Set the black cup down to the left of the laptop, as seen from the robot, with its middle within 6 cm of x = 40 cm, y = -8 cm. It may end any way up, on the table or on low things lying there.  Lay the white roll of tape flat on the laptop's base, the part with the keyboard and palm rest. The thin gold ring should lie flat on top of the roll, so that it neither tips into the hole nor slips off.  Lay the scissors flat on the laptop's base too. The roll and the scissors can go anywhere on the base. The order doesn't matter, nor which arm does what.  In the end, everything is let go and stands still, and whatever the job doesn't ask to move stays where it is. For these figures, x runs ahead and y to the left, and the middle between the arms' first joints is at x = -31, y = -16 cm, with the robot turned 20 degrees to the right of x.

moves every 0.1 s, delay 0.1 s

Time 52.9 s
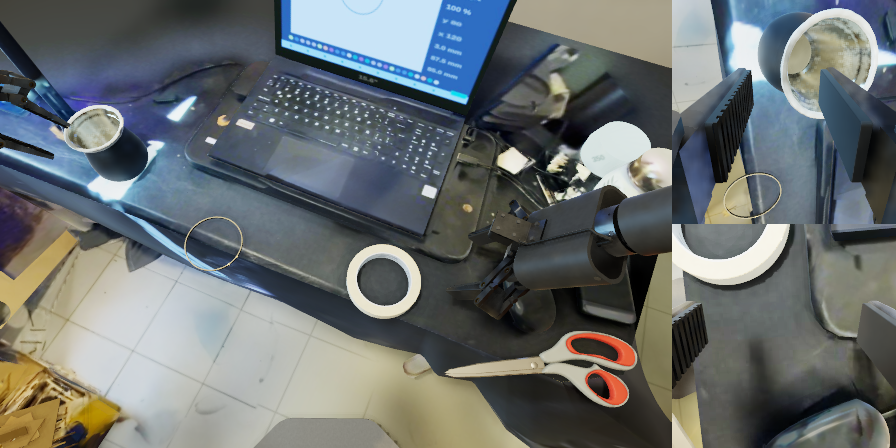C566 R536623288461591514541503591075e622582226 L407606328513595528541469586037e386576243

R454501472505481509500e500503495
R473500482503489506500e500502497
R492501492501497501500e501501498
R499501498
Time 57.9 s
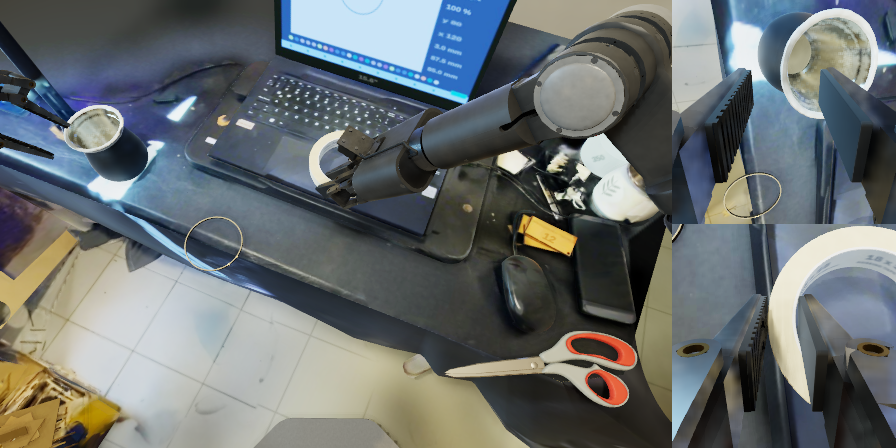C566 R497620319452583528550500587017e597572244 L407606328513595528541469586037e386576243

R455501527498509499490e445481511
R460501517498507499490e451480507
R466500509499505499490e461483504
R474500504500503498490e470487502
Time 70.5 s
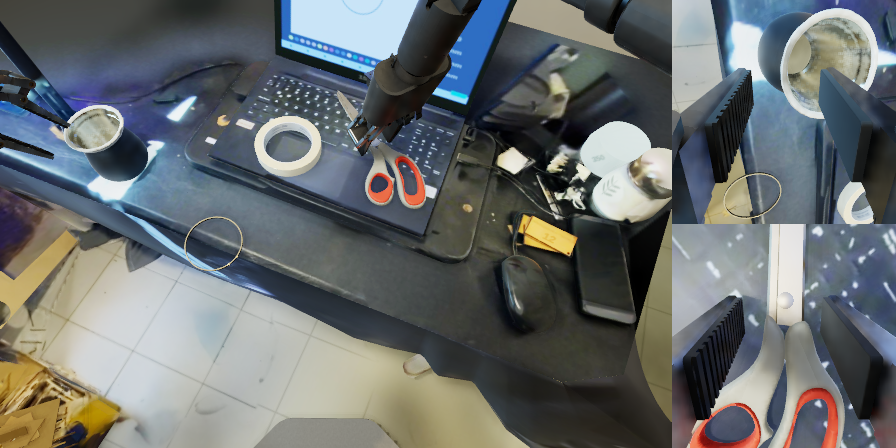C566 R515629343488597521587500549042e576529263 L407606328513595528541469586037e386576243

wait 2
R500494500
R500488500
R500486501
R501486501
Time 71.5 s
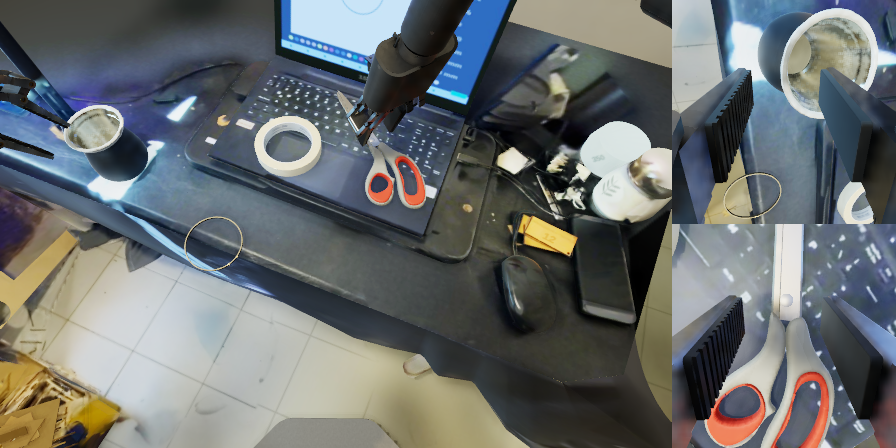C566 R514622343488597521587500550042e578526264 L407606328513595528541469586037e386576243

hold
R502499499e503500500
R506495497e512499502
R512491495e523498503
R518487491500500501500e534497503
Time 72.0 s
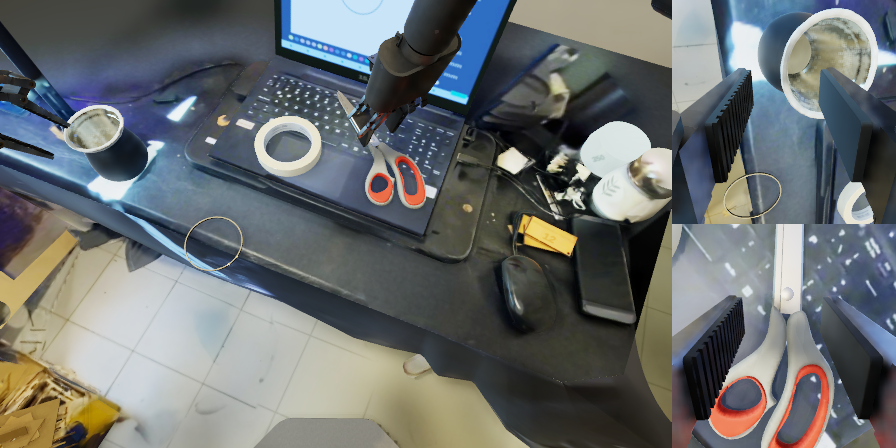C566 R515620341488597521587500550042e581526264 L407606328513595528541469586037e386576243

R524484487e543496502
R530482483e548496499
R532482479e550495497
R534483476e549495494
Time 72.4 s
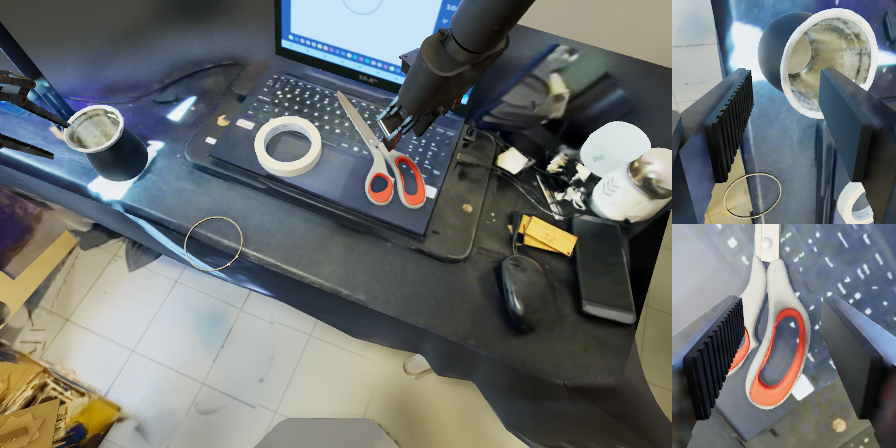C566 R525614334487597520587501550042e598524265 L407606328513595528541469586037e386576243

R533485476e545495492
R529488476e538495492
R524491482500501499500e528496493
R515495489e516498496
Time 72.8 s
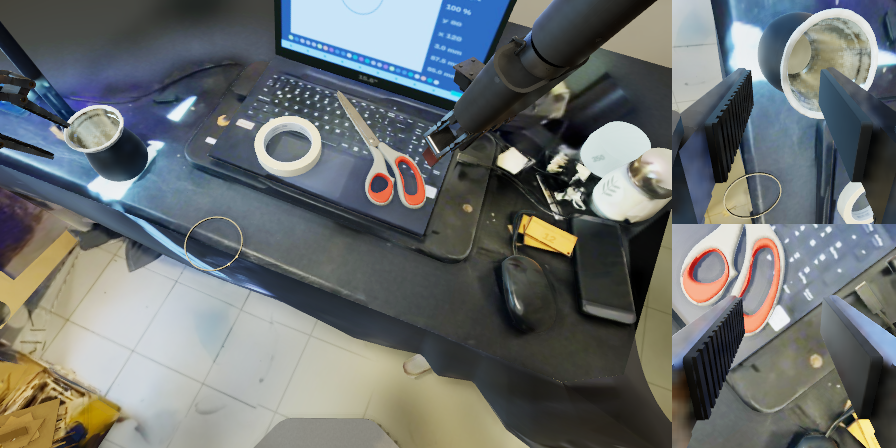C566 R535608325487597521587501550042e614522262 L407606328513595528541469586037e386576243

R506498496e506499498
hold
hold
hold
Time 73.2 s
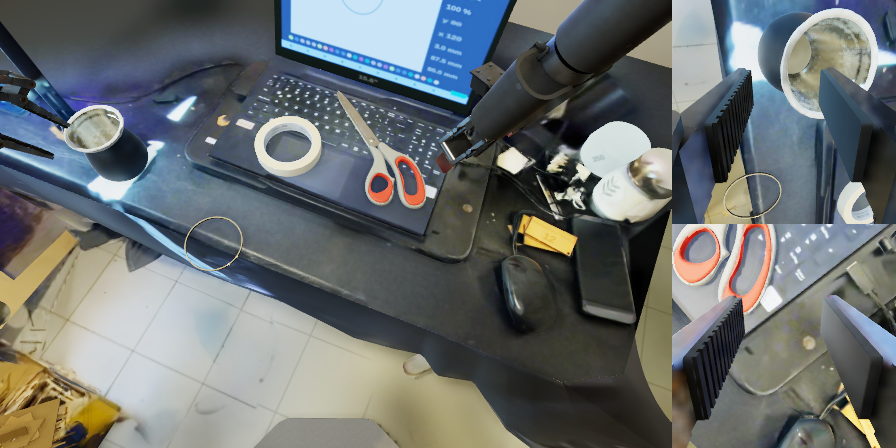C566 R539607322488597520587501549042e618522261 L407606328513595528541469586037e386577243

hold
L510506494499502501500e504502499
L536520480494510504500e512503499
L563535461488518508500e521504500
L576542446486523510500e528505499
L572540440487524510500e530506497
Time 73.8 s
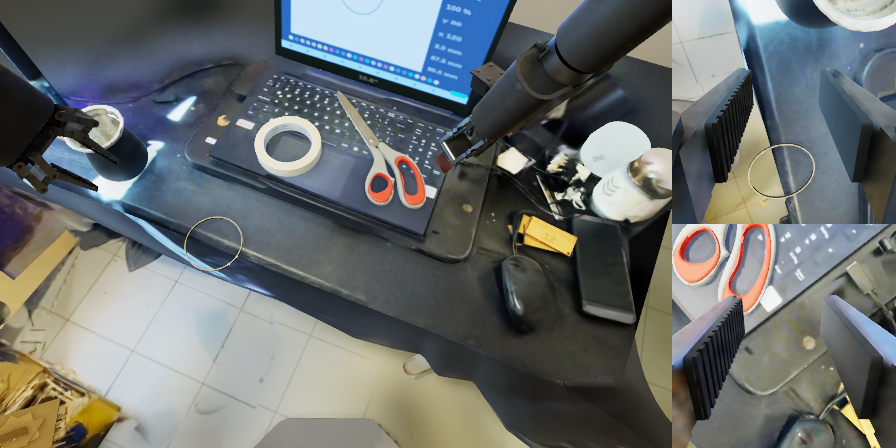C566 R539607322488597520587501549042e618522261 L425615316509598515557482580037e391578243

L556532445489520510500e527504497
L534519464493513507500e518502498
L514507486498505502500e508501499
L503502497
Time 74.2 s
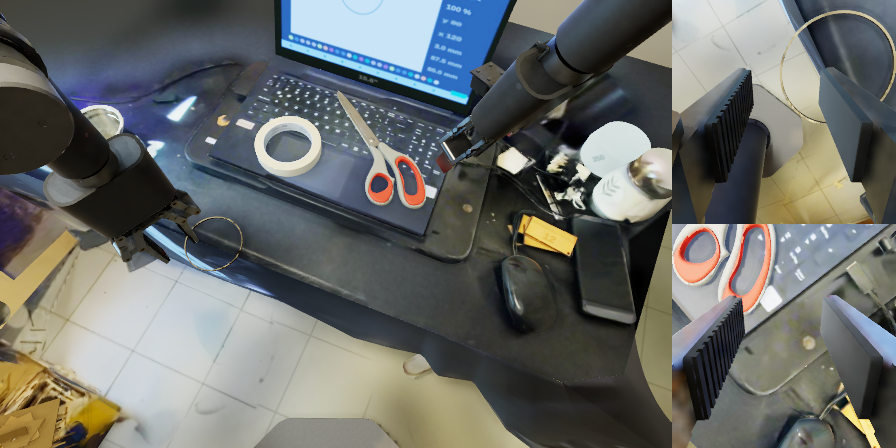C566 R539607322488597520587501549042e618522261 L446626297500600500577500564037e401579242

hold
hold
hold
L499506500
L499512499
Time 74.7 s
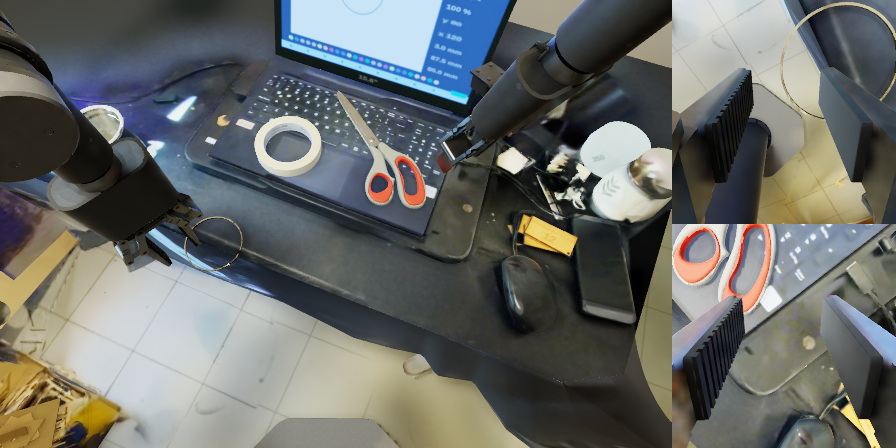C566 R539607322488597520587501549042e618522261 L446627297500600500577500564037e401580241

L498514498
L498514498e489500500
L498513499e488499502
L497513500
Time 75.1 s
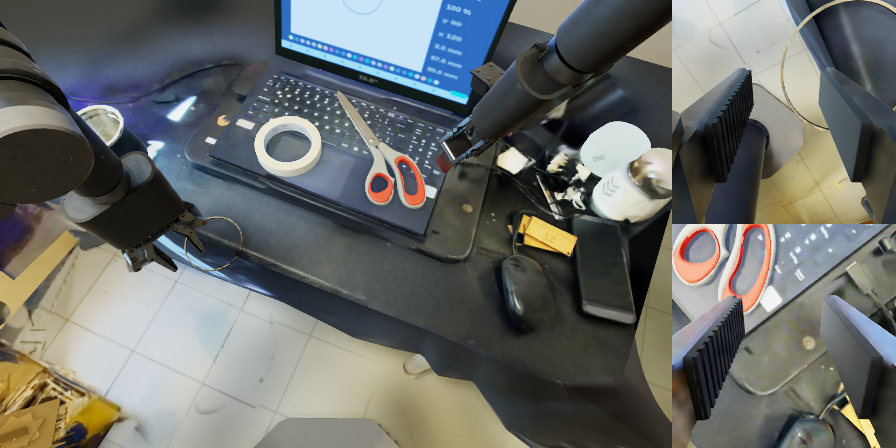C566 R539607322488597520587501549042e618522261 L446633296501600500576499565037e399581240

L498513500
L499511499
L499507499
L500504499499501500494e495497503
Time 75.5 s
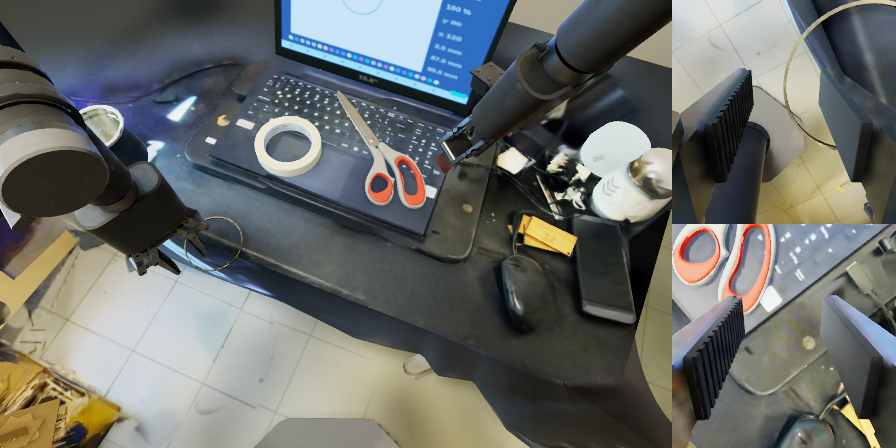C566 R539607322488597520587501549042e618522261 L445637297500600500576500565037e397582239

L500501500499501500494e495497504
L498499501500500501488
L500500500500500500488
L501500500500500500488
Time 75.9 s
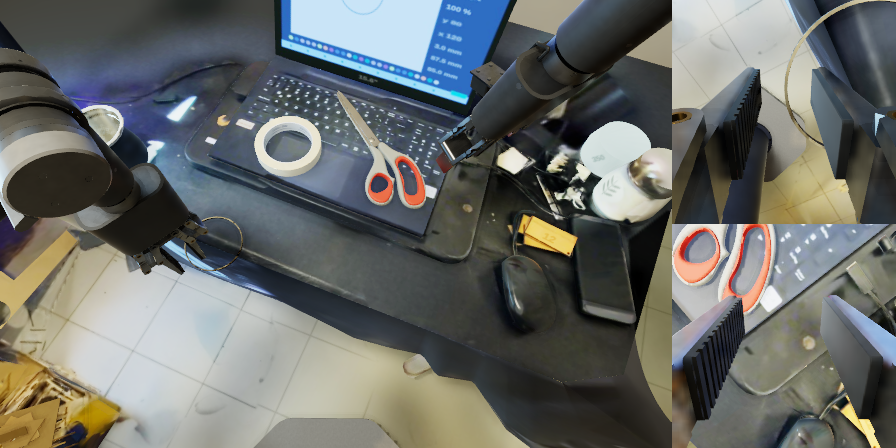C566 R539607322488597520587501549042e618522261 L445638296500600499577500564024e396581240

L500500500500500500489
L500500500500500500491
L499500500500500500493
L500500500500500500495
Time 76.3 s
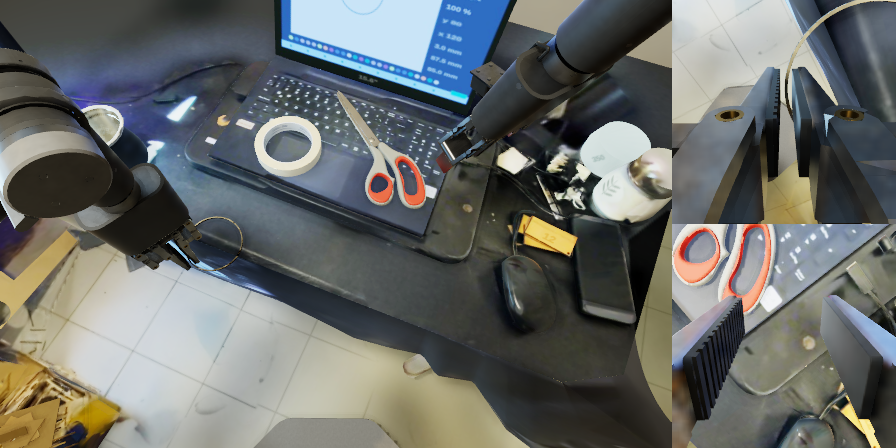C566 R539607322488597520587501549042e618522261 L445638296500600499577500564005e396581240

hold
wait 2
L500494500500500500504
L500488500
L501486501
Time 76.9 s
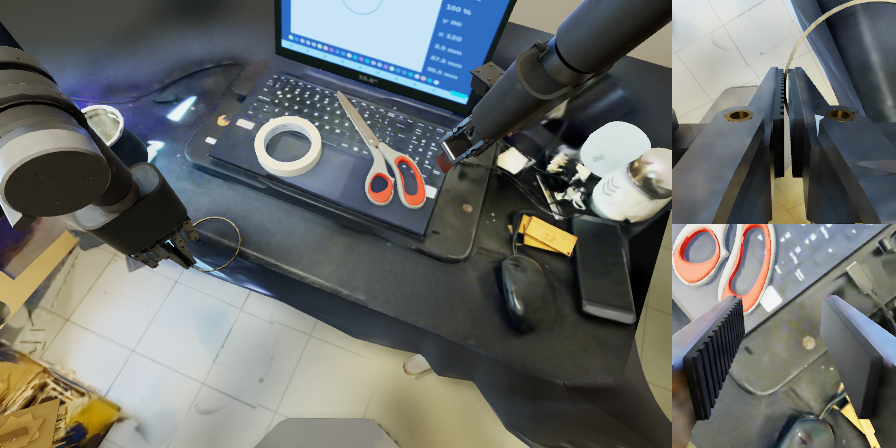C566 R539607322488597520587501549042e618522261 L445637296499600499577501564002e396581240

L501486501
L500485501e495493507
L500488501e494493507
L499488502
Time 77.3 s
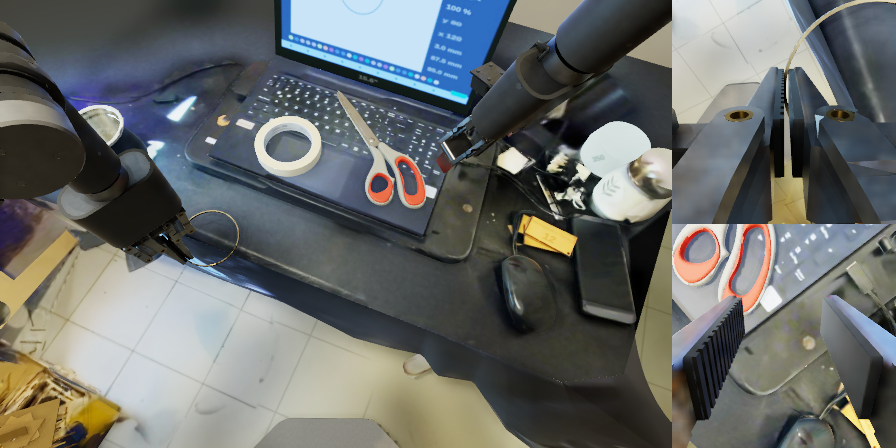C566 R539607322488597520587501549042e618522261 L445631296500600499576500564002e396578243

L500487501
L501486501
L501486501
L501485501
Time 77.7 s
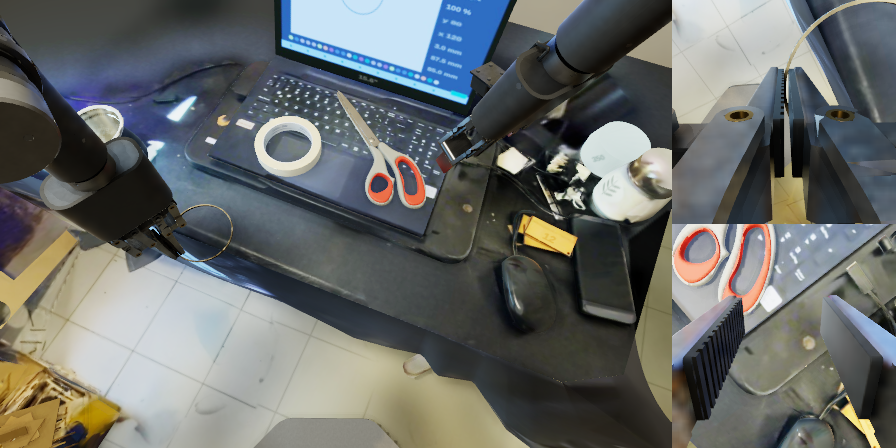C566 R539607322488597520587501549042e618522261 L444626296499600499577501564002e395577244

L500489501e495493506
L500495501e494495504
L498498502
hold
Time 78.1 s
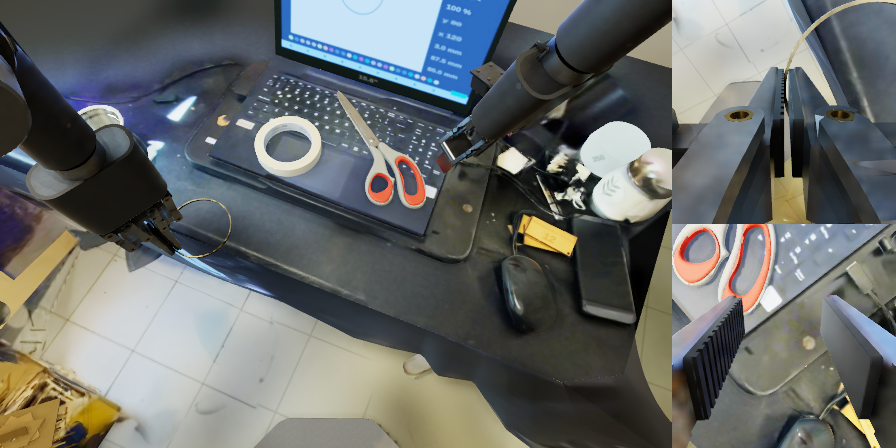C566 R539607322488597520587501549042e618522261 L445622296500600499577501564002e395574246

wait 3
L503500501e501499501
L510501506500499499500e505494505
L519502513500497499500e510488510
L526502519499496499500e516480515
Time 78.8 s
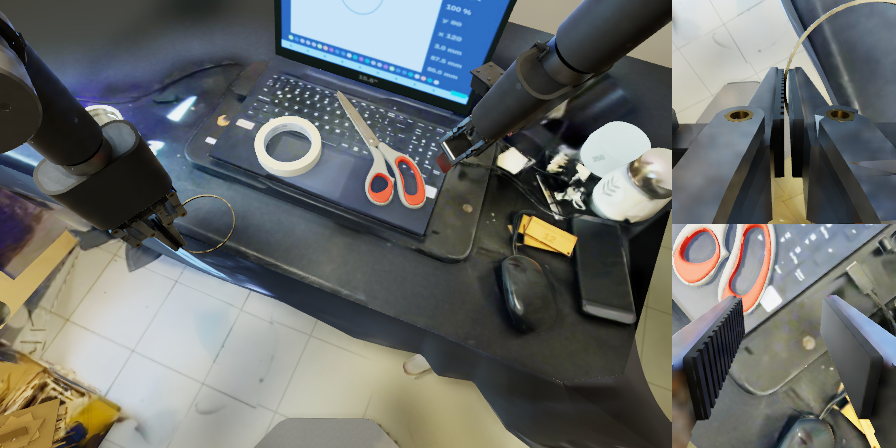C566 R539607322488597520587501549042e618522261 L446622298500600499576500565002e395573247

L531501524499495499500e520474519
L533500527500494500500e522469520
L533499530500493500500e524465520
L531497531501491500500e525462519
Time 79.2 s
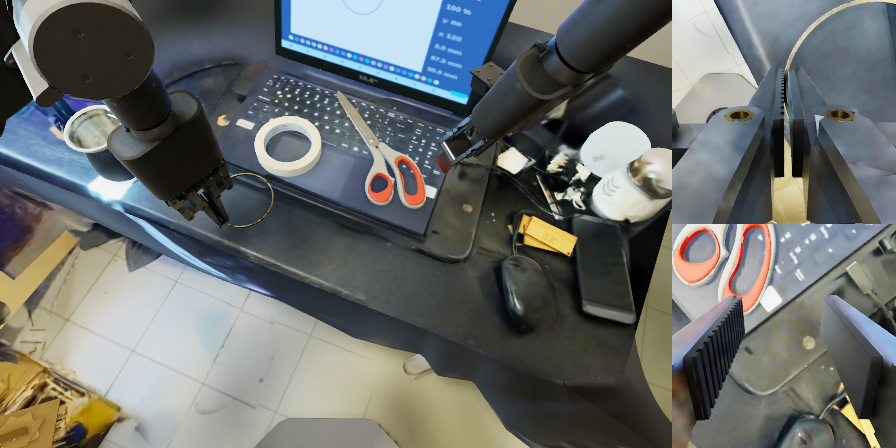C566 R539607322488597520587501549042e618522261 L461624309502600498569500572002e404561255

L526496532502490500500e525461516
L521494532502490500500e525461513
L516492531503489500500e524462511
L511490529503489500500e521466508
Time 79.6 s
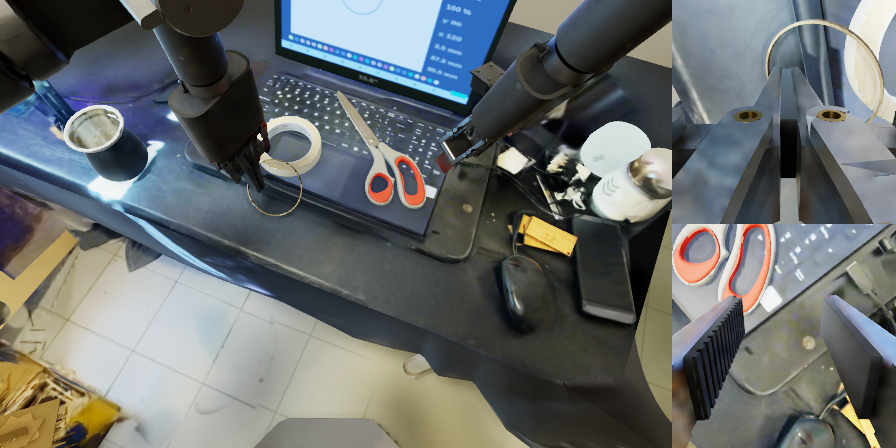C566 R539607322488597520587501549042e618522261 L472623322504600501557497582000e414546262

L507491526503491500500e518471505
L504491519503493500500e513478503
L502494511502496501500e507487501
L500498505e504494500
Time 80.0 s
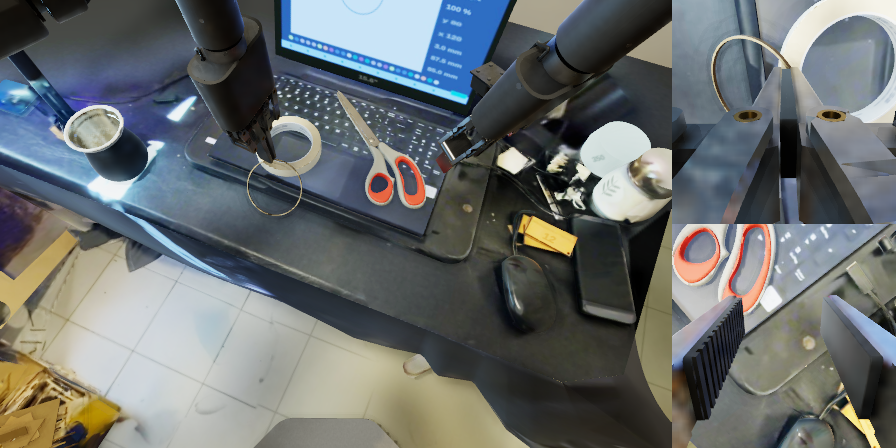C566 R539607322488597520587501549042e618522261 L474620331503600505547494588000e420536264

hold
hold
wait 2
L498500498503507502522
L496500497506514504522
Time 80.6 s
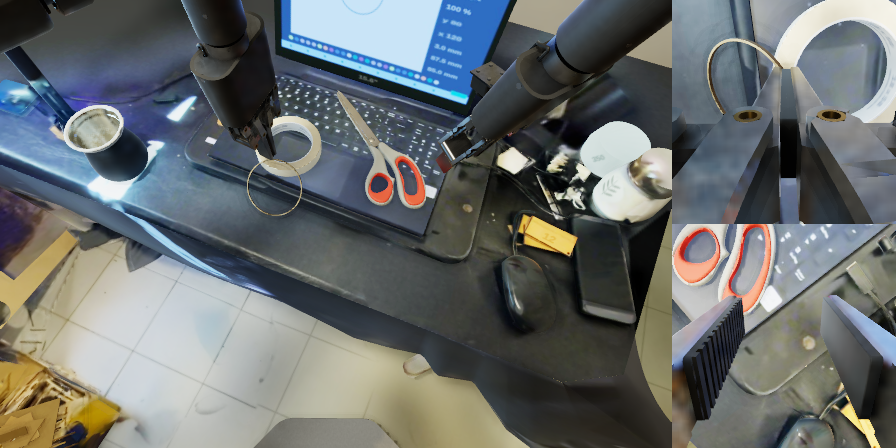C566 R539607322488597520587501549042e618522261 L475619332502600507548493587002e421535264

L497501496506516504518
L494503496506515504500e487526494
L496501496506516504500e489529492
L498504493506515504500
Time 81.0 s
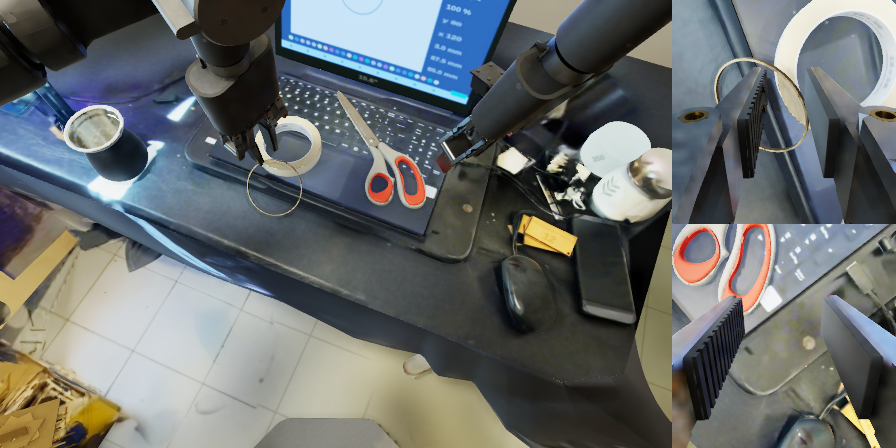C566 R539607322488597520587501549042e618522261 L473619331498599517568489572021e415543263

L496503494506515504500
L494503495506516505500
L494503496506515505500e490525490
L495503496506515504500e492529487
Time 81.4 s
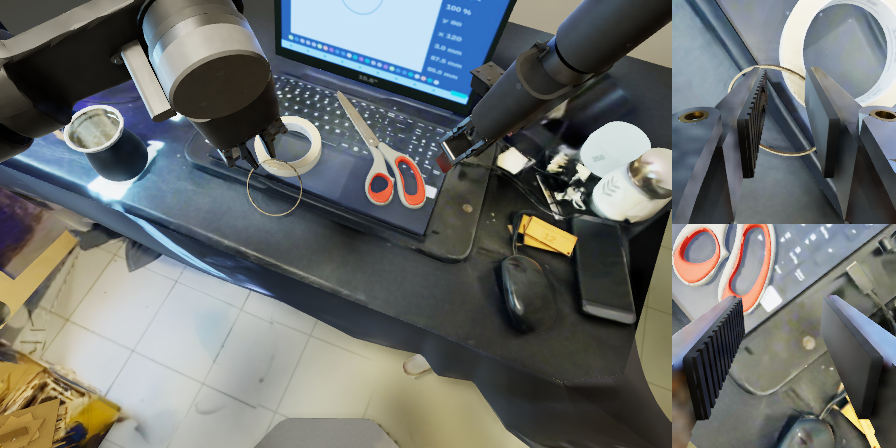C566 R539607322488597520587501549042e618522261 L472619329498597525582487556021e409549261

L498505494506515503500
L497504494506515504500
L494504495506515505500e488522488
L494503495506515505500e490526485
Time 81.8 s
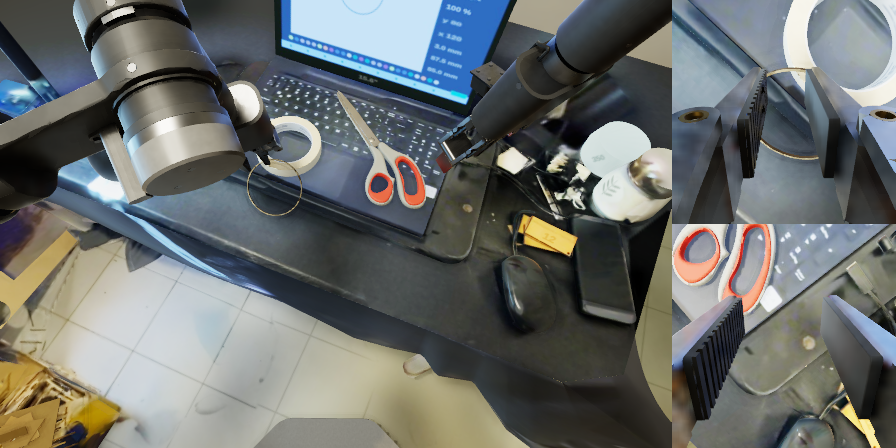C566 R539607322488597520587501549042e618522261 L470619328498593537595490530021e403559257

L498505493505515503500
L496505494506515504500
L495503497504508503500e496518487
L496503497503507503500e500521484
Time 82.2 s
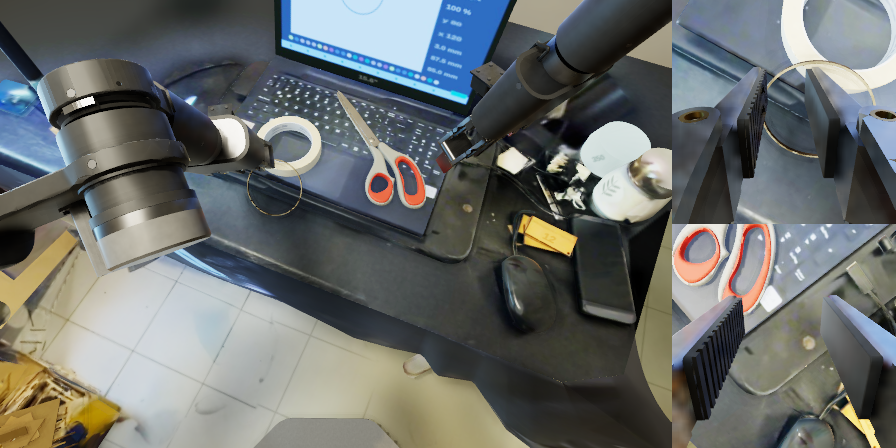C566 R539607322488597520587501549042e618522261 L468620327501589546599495509021e397566253

L500504495503510502500
L498504496503509502500
L496503497503508502500e495517485
L496503497504509503500e499521482
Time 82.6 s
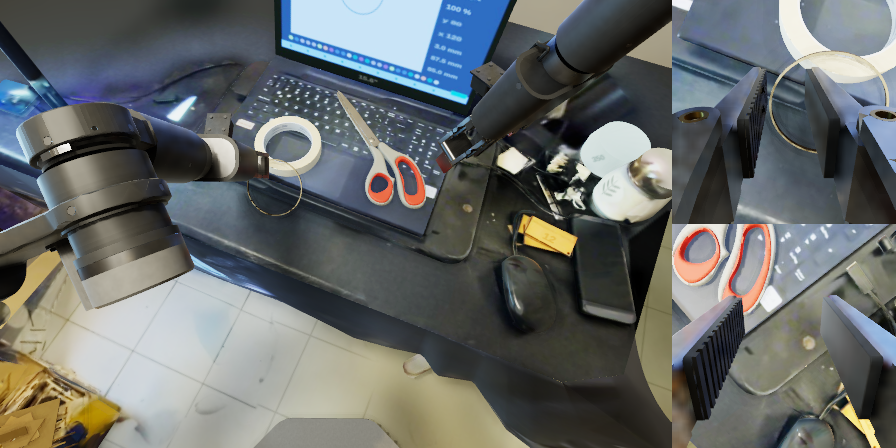C566 R539607322488597520587501549042e618522261 L467621326504587550600498494021e395572249

L498506495503508502500
L498504496502506502500
L496502498502505502500e502515485
L498502498502506501500e505519481
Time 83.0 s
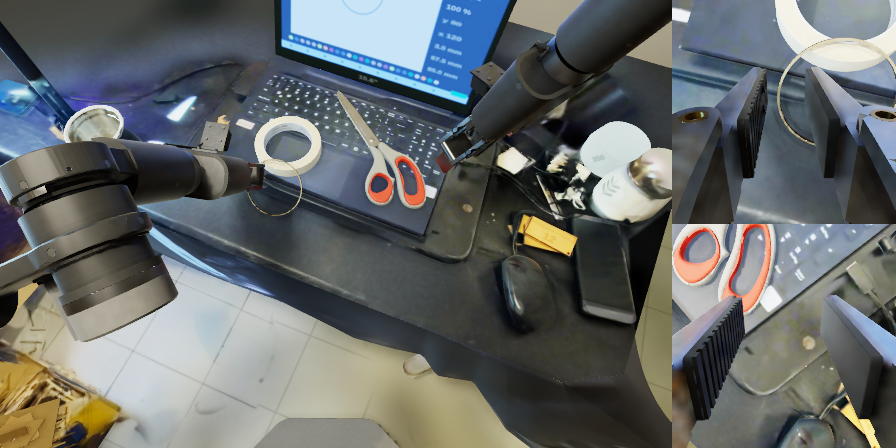C566 R539607322488597520587501549042e618522261 L467621325507585553599502485021e393577245

L501504495501505500500
L499503497502505501500
L498502498502506502500e501512487
L497502499502504502500e507514484
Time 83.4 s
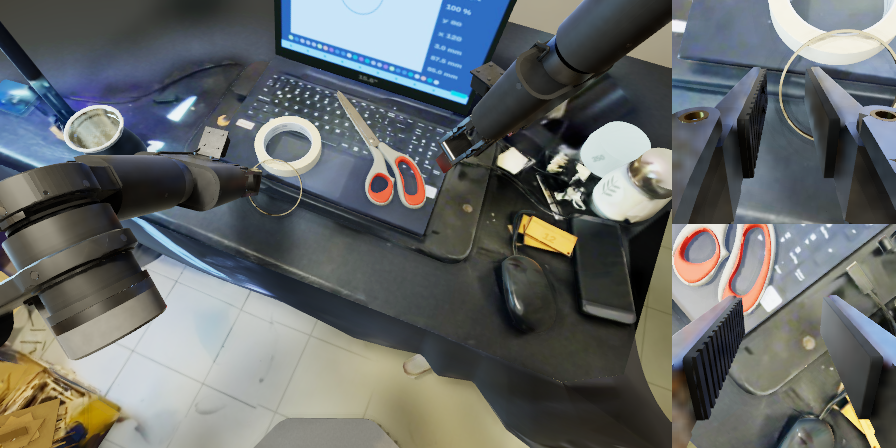C566 R539607322488597520587501549042e618522261 L466622324510582556596506474021e393582239

L501502497501503500500
L500502497501505501500
L498502498502505501500e498509489
L497502498503505502500e501511486
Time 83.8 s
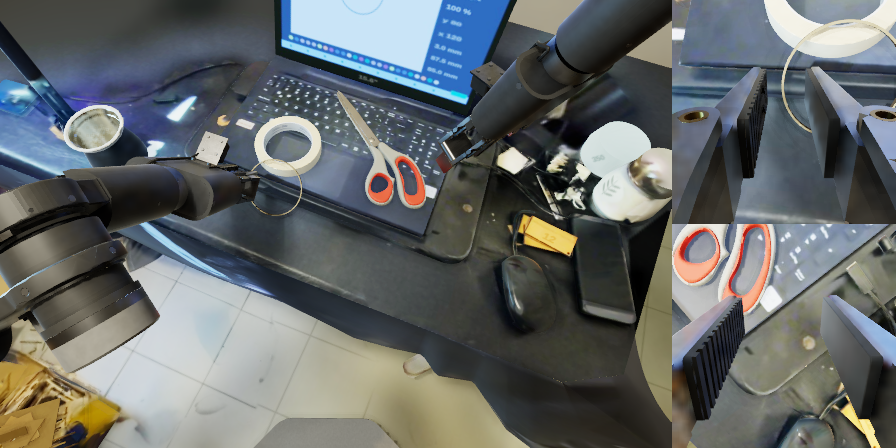C566 R539607322488597520587501549042e618522261 L465622324512581557594509468021e393586235

L498504497502505501500
L499502498501505501500
L498501499e502505494
Le505505494
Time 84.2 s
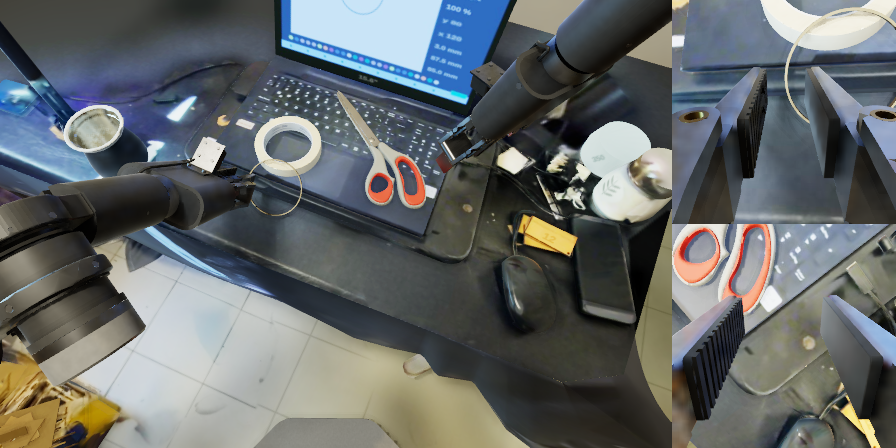C566 R539607322488597520587501549042e618522261 L465623323515580558591512461021e391588232

L501501498
hold
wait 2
L501506503
L502511506
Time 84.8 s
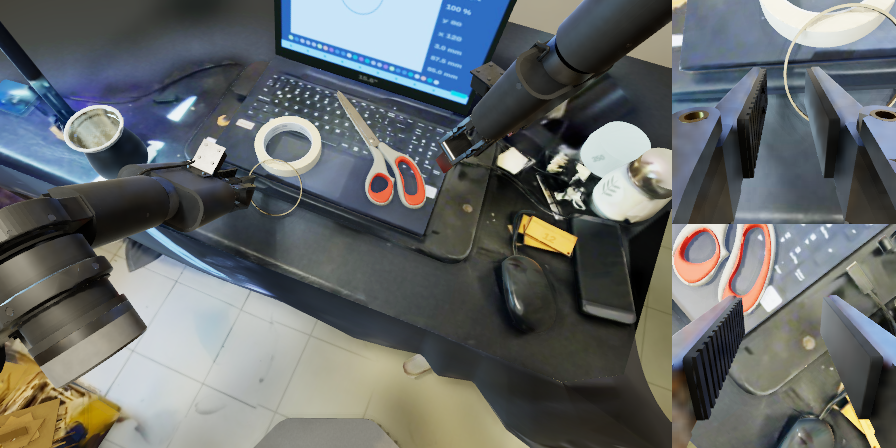C566 R539607322488597520587501549042e618522261 L465623323515580558591512461021e392589230

L501512507
L500508505e508505494
L500508505e509505493
L503510505
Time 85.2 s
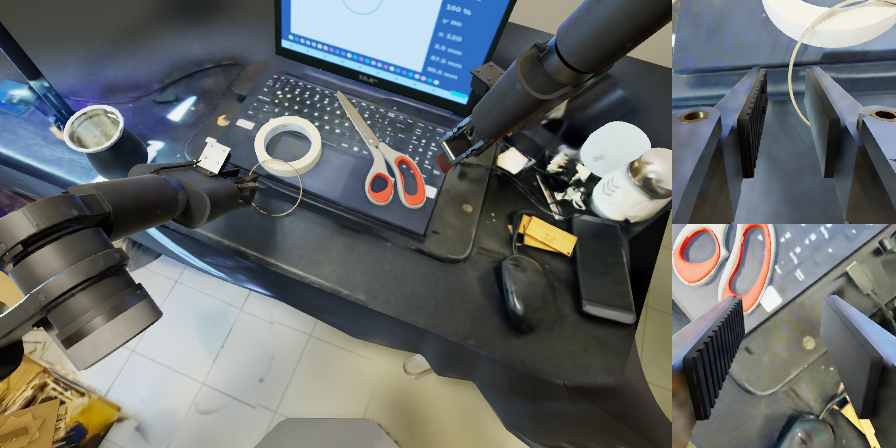C566 R539607322488597520587501549042e618522261 L465627326515580559591512461021e393590229

L501506504
L501504502
L501504503
L501503502500500500494
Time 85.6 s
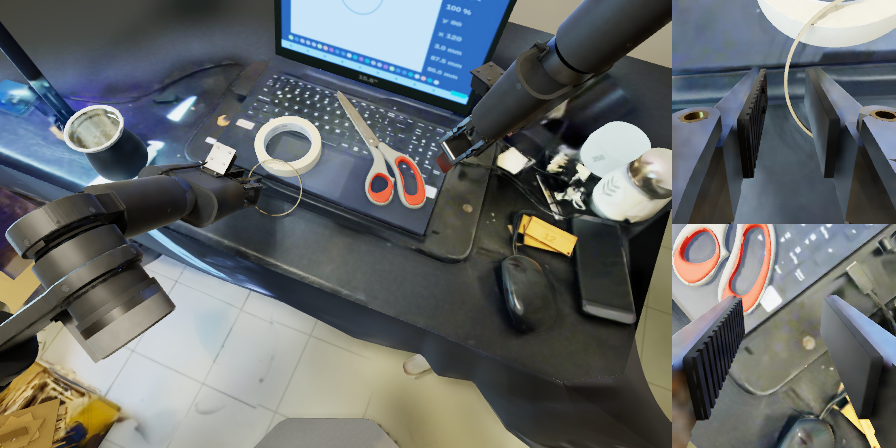C566 R539607322488597520587501549042e618522261 L466630327515580558591512461021e395591228

L500501501500499500494
L500500500500500500489
L500500500500500500492
L500500500500500500494
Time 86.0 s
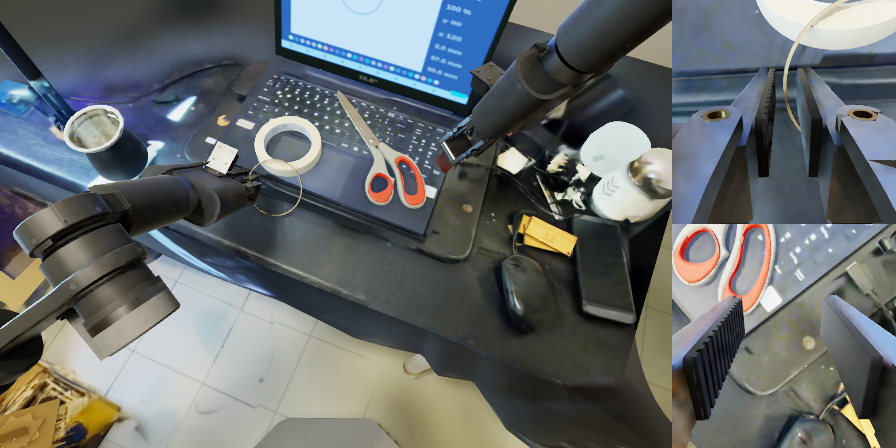C566 R539607322488597520587501549042e618522261 L466631328515580558591512461008e395591229

L500500500500500500496
hold
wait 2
L500494500500500500504
L500488500
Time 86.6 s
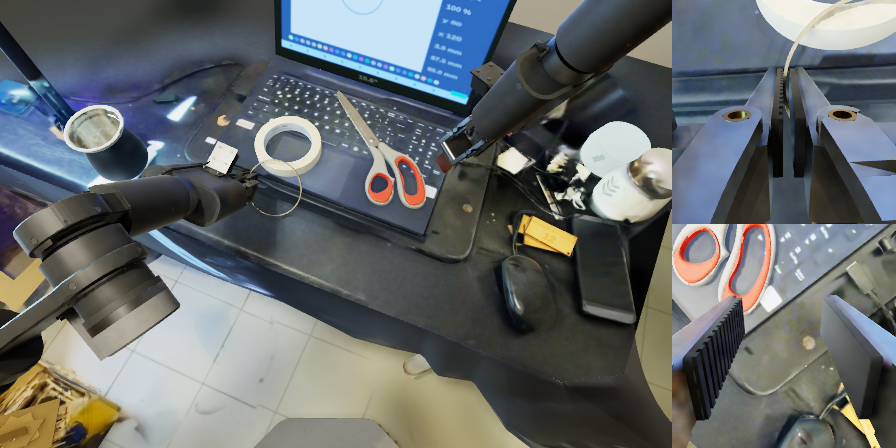C566 R539607322488597520587501549042e618522261 L466630328515580558591512461003e395590229

L500485501
L501485501
L501485500
L501485500
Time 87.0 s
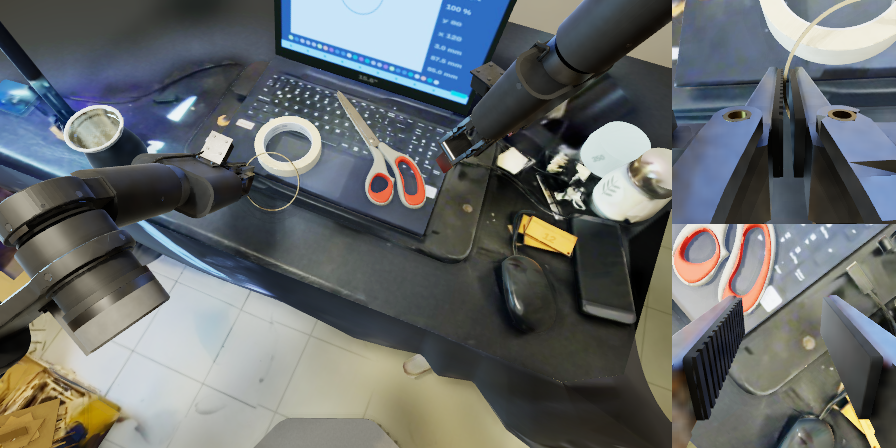C566 R539607322488597520587501549042e618522261 L466625328514580558591512461003e396589231

L501485501
L501491501
L500497501
hold
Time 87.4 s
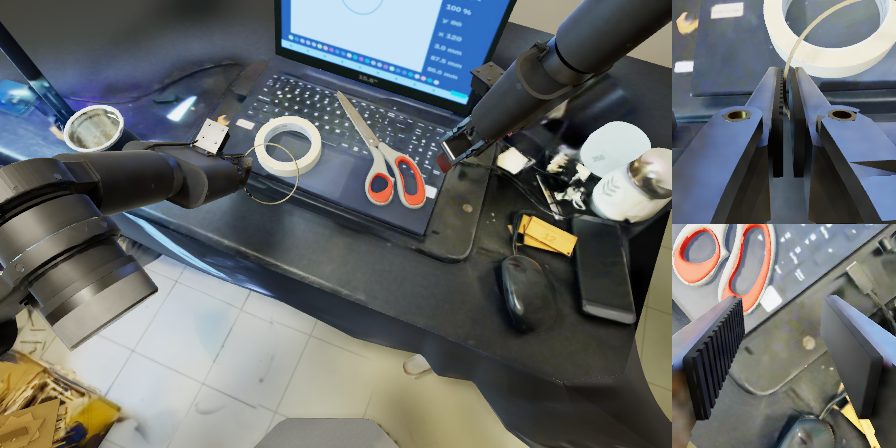C566 R539607322488597520587501549042e618522261 L466620328515580559591512461003e397588233

hold
L501500502496493498500
L501499504491487497500
L504496506490486496500
L505495507491485495500e517479522
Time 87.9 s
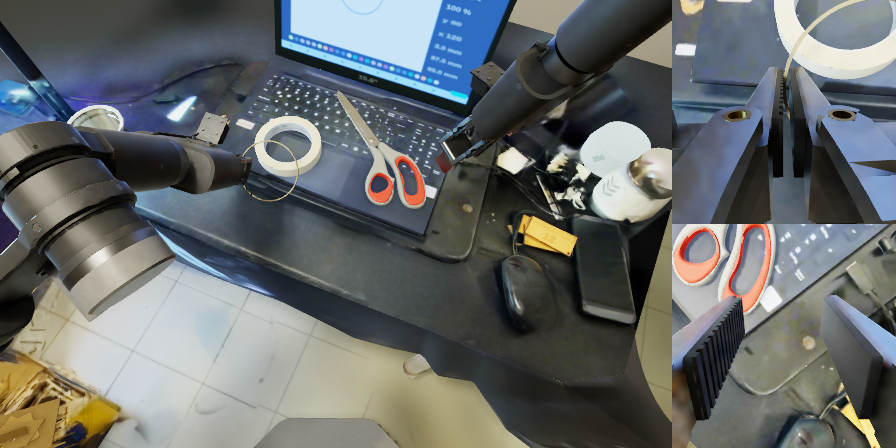C566 R539607322488597520587501549042e618522261 L465621329510584553596506473003e403585235

L505495507491485496500e512476524
L502495508491485497500
L503497507491485496500
L505496506491485496500e511472522
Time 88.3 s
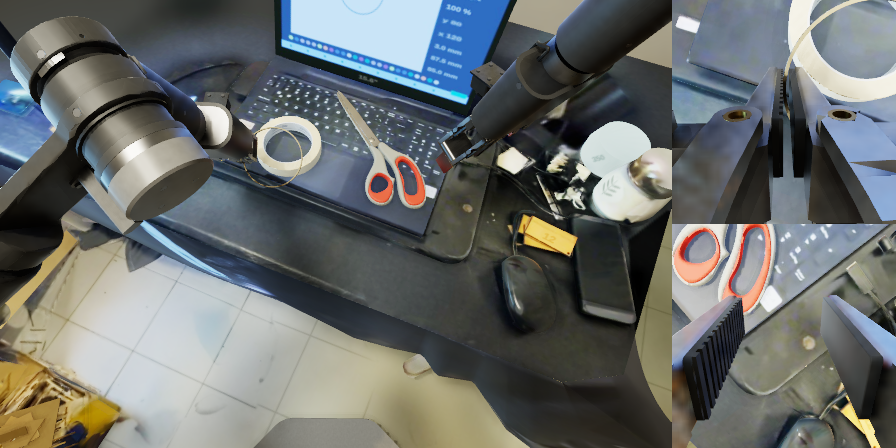C566 R539607322488597520587501549042e618522261 L466620331504590543600499493003e410577243

L506497505491486496500e505469524
L501496508493488498500
L501497506495491499500
L504497504495492498500e501478514
